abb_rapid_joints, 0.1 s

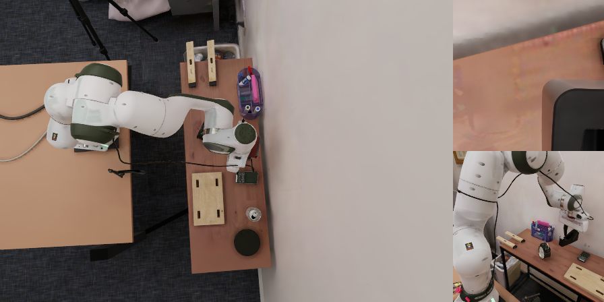R joints -19 22 5 -114 -6 136 52, 579 -152 156, 0 0 -100, -31 -95 0, 52. Camera 510 -334 1456, 2 14 -99, 100 -9 1
MoveAbsJ [-19.4,21.6,5.1,-113.7,-6.2,135.5,52.0], vmax, fine, tool0;
g_MoveTo 51.8;

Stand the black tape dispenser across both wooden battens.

MoveAbsJ [-16.8,13.0,7.2,-118.7,-5.6,131.8,53.6], vmax, fine, tool0;
g_MoveTo 10.6;
